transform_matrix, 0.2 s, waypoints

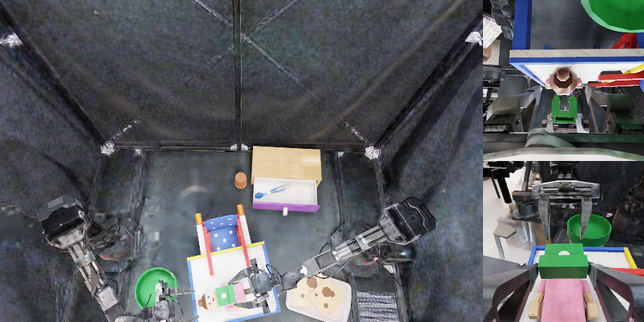R -180 0 253, -25 89 -37, 96 26 0, 52. L -211 126 200, 20 -84 -51, 97 23 1, 64. Camera -231 -23 1260, 43 1 -90, 2 -100 0
right matrix: -0.096 0.965 -0.245 -0.180 0.361 0.263 0.894 0.000 0.927 -0.003 -0.374 0.253; gripper: 0.052
left matrix: -0.107 0.973 0.205 -0.211 0.498 0.230 -0.836 0.126 -0.861 0.013 -0.509 0.200; gripper: 0.064

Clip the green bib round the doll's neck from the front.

right matrix: -0.106 0.964 -0.245 -0.183 0.361 0.266 0.894 -0.001 0.927 0.006 -0.376 0.251; gripper: 0.012
left matrix: -0.106 0.973 0.204 -0.212 0.498 0.230 -0.836 0.126 -0.861 0.013 -0.509 0.200; gripper: 0.065
